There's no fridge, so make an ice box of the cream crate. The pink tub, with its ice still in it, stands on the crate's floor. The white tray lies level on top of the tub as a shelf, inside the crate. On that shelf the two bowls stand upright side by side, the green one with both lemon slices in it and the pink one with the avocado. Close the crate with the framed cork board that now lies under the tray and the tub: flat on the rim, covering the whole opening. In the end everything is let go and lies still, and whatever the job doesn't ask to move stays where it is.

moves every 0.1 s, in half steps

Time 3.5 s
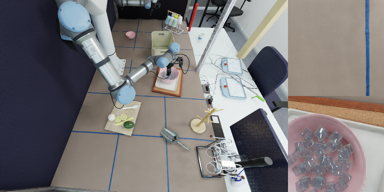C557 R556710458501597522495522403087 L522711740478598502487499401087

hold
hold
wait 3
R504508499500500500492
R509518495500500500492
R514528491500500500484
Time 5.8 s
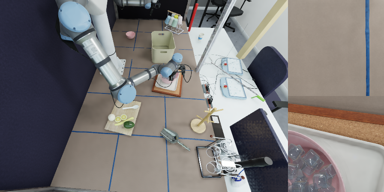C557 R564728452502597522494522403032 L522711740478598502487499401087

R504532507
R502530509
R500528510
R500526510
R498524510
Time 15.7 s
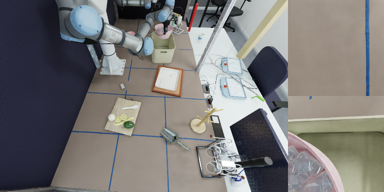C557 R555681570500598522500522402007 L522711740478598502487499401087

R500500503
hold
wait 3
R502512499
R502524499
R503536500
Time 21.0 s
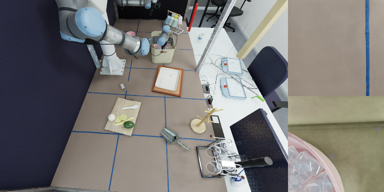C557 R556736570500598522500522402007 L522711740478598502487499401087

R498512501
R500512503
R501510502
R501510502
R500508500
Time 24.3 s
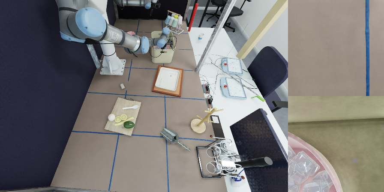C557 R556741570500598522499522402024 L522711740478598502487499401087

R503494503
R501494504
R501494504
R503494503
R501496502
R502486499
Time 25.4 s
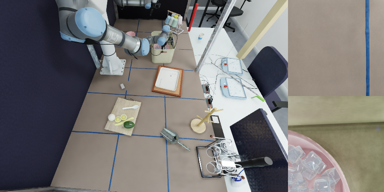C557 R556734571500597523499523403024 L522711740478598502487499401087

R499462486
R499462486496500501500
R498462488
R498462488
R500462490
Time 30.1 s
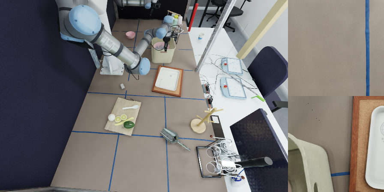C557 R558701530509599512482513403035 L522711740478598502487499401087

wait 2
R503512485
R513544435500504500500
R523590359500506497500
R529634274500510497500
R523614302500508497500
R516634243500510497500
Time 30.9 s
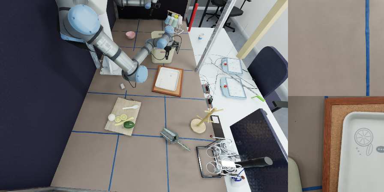C557 R562715509510599511479513403035 L522711740478598502487499401087

R507596305500508497500
R494610251500508497500
R493580309500506497500
R477588262500508497500
R463586238500510497500
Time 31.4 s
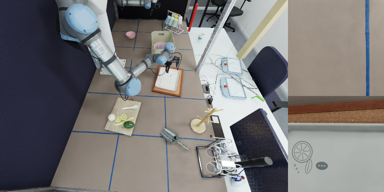C557 R562730475512599510475513404035 L522711740478598502487499401087

R466566287500508497500
R459558293500508497500
R463540339500506497500
R472526388
R482514432
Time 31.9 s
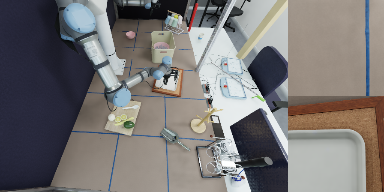C557 R557739446514599510471513405035 L522711740478598502487499401087

R489506465
R493502485
R496500495
hold
hold
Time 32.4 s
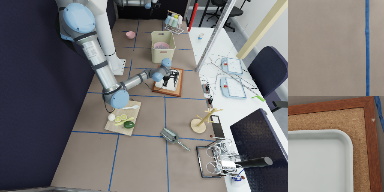C557 R555740442514598510471514405035 L522711740478598502487499401087

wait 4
R500510500
R500520497
R500530497
R499538496
R497534497
R497532497
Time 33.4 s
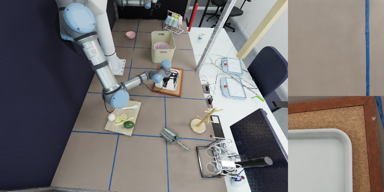C557 R556743442514598510471514405035 L522711740478598502487499401087

R499532498
R499530498
R499530498
R497528500
R498526501
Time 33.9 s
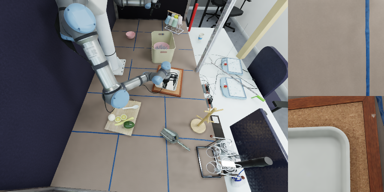C557 R556747441514598510471514405035 L522711740478598502487499401087

R498524501
R498522501
R498520501
R500520503
R500518503
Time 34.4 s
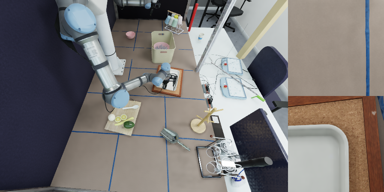C557 R556750441514598510471514405035 L522711740478598502487499401087

R500518503
R498516504
R498514504
R497512503
R498512501
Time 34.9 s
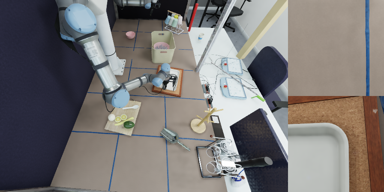C557 R556751441514598510471514405035 L522711740478598502487499401087

R498512501
R498512501
R500512503
R498512504
R498512504
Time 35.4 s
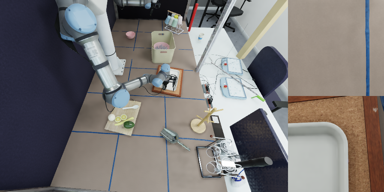C557 R556753441514598510471514405035 L522711740478598502487499401087

R498512504
R498512504
R500512503
R500510503
R498508501
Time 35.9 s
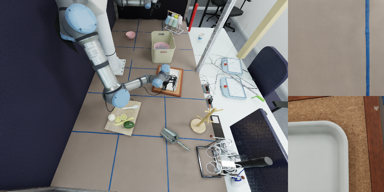C557 R556754441514598510471514405035 L522711740478598502487499401087

R498506501
R497504503
R498504501
hold
hold
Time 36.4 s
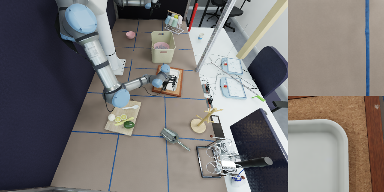C557 R555754441514598510471514405035 L522711740478598502487499401087

hold
hold
hold
R500498500500500500465
R500498500500500500465
R500498500500500500465
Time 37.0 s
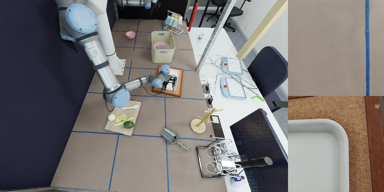C557 R555755441514598510471514405029 L522711740478598502487499401087

hold
R500498500500500500476
R500498500500500500490
R500500500500500500490
R500500500500500500490
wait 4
R500490500510500497490
R501480502522500495490
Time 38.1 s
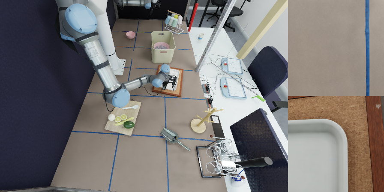C557 R555754442515598511471515405010 L522711740478598502487499401087

R501470502531500490490
R503464500538500489490
R502462499539502488490
R502460499539502488491
R500458497541500487492
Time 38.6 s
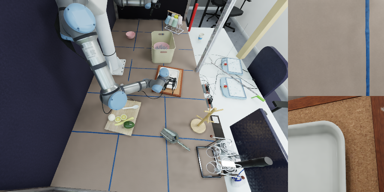C557 R556749443520594529472534410006 L522711740478598502487499401087

R499458498541500487493
R500456497542500488493
R499456498542500488494
R499456498542500488494
R500456497541500487495
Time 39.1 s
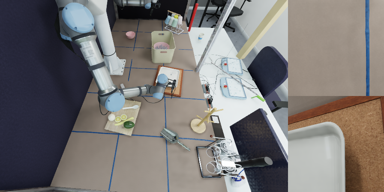C557 R556742443526583549475554420005 L522711740478598502487499401087

R500468497531500490495
R499478496522500492495
R499488496513500497495
R500494497506500498495
R500496497
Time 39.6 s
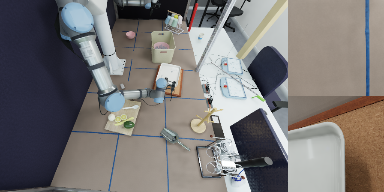C557 R556739443529577558477564426005 L522711740478598502487499401087

hold
hold
hold
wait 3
R503484510
R512436537500498500495
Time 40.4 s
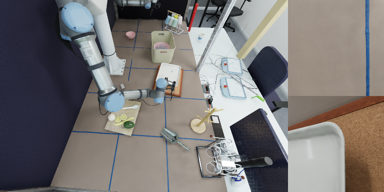C557 R556738443529576558477564427005 L522711740478598502487499401087

R519370573498494501495
R517304603498490501495
R507256619498488501495
R501298595500490500495
R488304585500490500495
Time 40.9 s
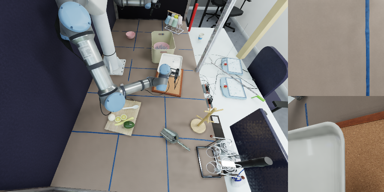C557 R558712456526577558480563425005 L522711740478598502487499401087

R483344564500492500495
R484390544500494500495
R487428529
R493460516
R496480511
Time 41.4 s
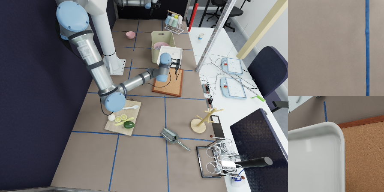C557 R556697462525577559482563425005 L522711740478598502487499401087

R498490507
R499494506
R501496504
hold
hold
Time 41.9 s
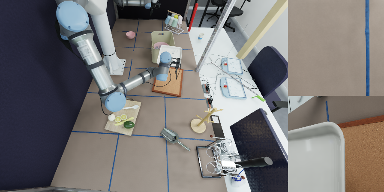C557 R556695463525577559482563425005 L522711740478598502487499401087

hold
hold
hold
R500504497
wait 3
R504504517
R518510568498494501495
R532518645498488501495
R540524740497482500495
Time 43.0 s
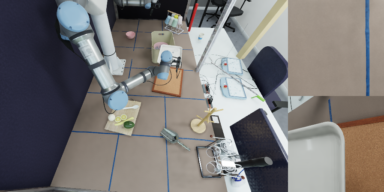C557 R558697470523577559484563424005 L522711740478598502487499401087

R532520712497484500495
R526516774497480500495
R514510709498486501495
R503502767498482501495
R496498706498486501495
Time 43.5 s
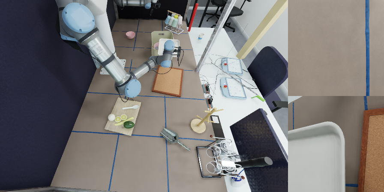C557 R563699505518578560490562422005 L522711740478598502487499401087

R482490758498482501495
R466480785498480501495
R466482733498484501495
R460474728500484500495
R461476680500488500495
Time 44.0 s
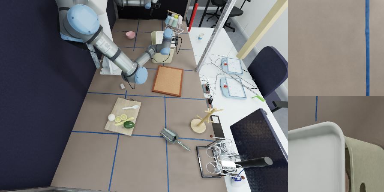C557 R559697541513578561497562421005 L522711740478598502487499401087

R469482626500492500495
R478488583
R486492546
R492496525
R493498514
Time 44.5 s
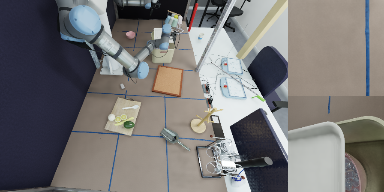C557 R557695553511578561499562421005 L522711740478598502487499401087

R495498509
R495498507
R497500503
R498500501
hold
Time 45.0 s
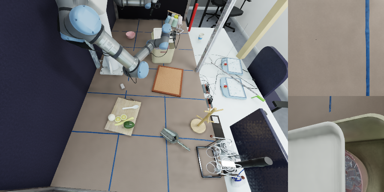C557 R556695554511578561499561421005 L522711740478598502487499401087

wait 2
R500510500493500501495
R501522502484500500495
R501534504479500499495
R499540506474500500495
R501544507472500500495
R499548506470500501495
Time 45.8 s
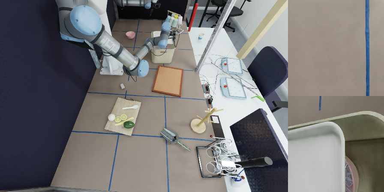C557 R556700555511585552499553415005 L522711740478598502487499401087

R501548507469500500495
R499548506467500501495
R501548507464500501495
R499548508462500501495
R499548508459500500495
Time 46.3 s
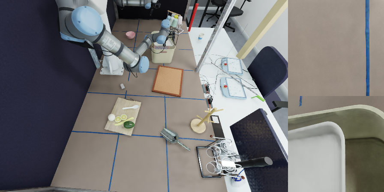C557 R556707556511592537499537407005 L522711740478598502487499401087

R499548506459500500495
R498548504456500500495
R498548501456500500495
R499550498456500500495
R499548496457500502494
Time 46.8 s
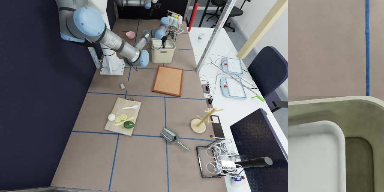C557 R556714557511598515499516401006 L522711740478598502487499401087

R498538494467500501494
R499536493467500501493
R499532493470500501493
R499530493472500500492
R499530493474500500491
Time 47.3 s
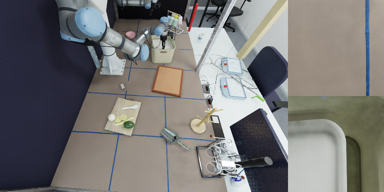C557 R556719557510599499499499400009 L522711740478598502487499401087

R498530491474500500491
R498528491477500501491
R499526493480500501490
R499524493482500500490
R499522493484500500490
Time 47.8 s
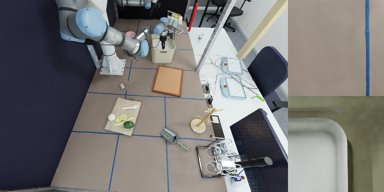C557 R556723556510599487499488401010 L522711740478598502487499401087

R498520494487500500490
R499518496487500500490
R499516496490500500490
R499516496490500500490
R499514496493500501490
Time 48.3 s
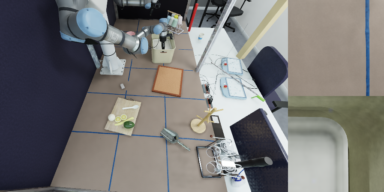C557 R556725555511598482499482402011 L522711740478598502487499401087

R499512496493500501490
R499512496
R499510496
R500510497496500501490
R500510497
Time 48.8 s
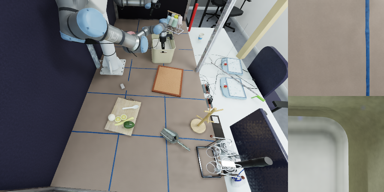C557 R556727555510597479499479402011 L522711740478598502487499401087

R500510497
R500510497496500501490
R500510497
R500510497
R500510497494500499490
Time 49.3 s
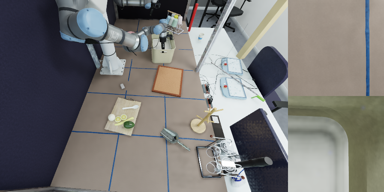C557 R556728555510597478499478403012 L522711740478598502487499401087

R500510497
R500510497
R500508497
R500506497
R499504498
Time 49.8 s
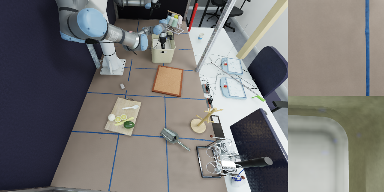C557 R556729555510597476499476403012 L522711740478598502487499401087

hold
hold
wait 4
R500500500500500500514
R500500500500500500510
R500500500500500500510
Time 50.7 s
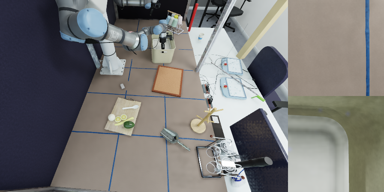C557 R556729554510596476499476403013 L522711740478598502487499401087

R500500500500500500510
R500500500500500500507
hold
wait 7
R500488500
R501476502
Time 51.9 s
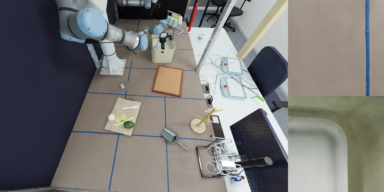C557 R556729554510596476499476403022 L522711740478598502487499401087

R500464503
R503458503
R504454502
R504452499
R504452499503500500500
